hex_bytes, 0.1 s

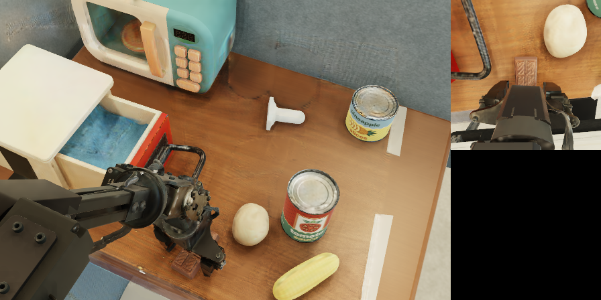R -43 576 236, 1 100 3, 85 0 -52, 48. Camera 593, 0 83 56, 100 0 0

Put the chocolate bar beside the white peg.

80080080080480F7FC17A
